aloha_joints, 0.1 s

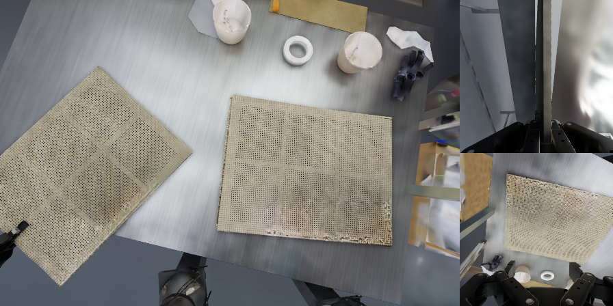R joints 44 -127 110 -95 -71 -41, 372 -228 423, 47 13 -87, -29 96 -2, 88. L joints 160 -24 59 -35 -152 -90, 128 858 10, 86 -51 1, -1 0 100, 9. Camera 435 231 686, 12 -2 -99, 20 -98 4
[2.794, -0.411, 1.026, -0.613, -2.646, -1.568, 0.10, 0.776, -2.224, 1.924, -1.660, -1.231, -0.717, 1.00]

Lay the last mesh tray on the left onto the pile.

[2.793, -0.414, 1.022, -0.606, -2.646, -1.568, 0.00, 0.776, -2.224, 1.924, -1.660, -1.231, -0.717, 1.00]
